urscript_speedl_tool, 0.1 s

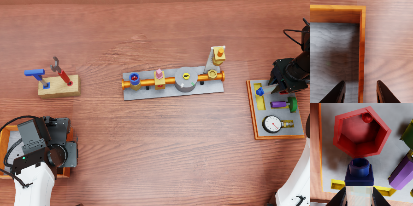R 348 837 359, -30 95 -9, 29 0 -96, 22. L -275 841 166, -2 95 32, 100 2 2, 32. Camera 896, -2 94 35, 100 2 0

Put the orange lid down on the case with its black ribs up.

speedl(in_tool([0.000, 0.000, 0.000, 0.00, 0.00, 0.00]), a=5) # right
rq_move(255) # right
speedl(in_tool([0.000, 0.000, 0.000, 0.00, 0.00, 0.00]), a=5) # left
rq_move(171) # left
